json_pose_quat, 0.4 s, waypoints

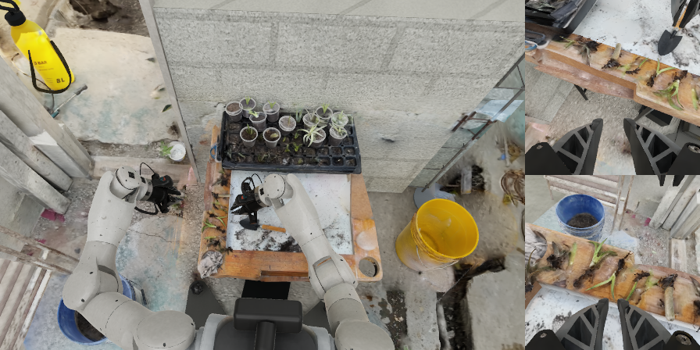R 464 123 110, -7 66 -75, 95 27 15, 12. L 493 327 142, 22 -51 -83, -92 -40 0, 21. Camera -12 15 1296, 47 1 -88, 5 -100 2
{"right": {"position": [0.464, 0.123, 0.110], "rotation": [0.237, -0.545, -0.759, -0.266], "gripper": 0.012}, "left": {"position": [0.493, 0.327, 0.142], "rotation": [0.158, 0.801, -0.524, 0.243], "gripper": 0.021}}

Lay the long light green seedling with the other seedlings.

{"right": {"position": [0.468, 0.088, 0.135], "rotation": [0.234, -0.546, -0.758, -0.270]}, "left": {"gripper": 0.022}}
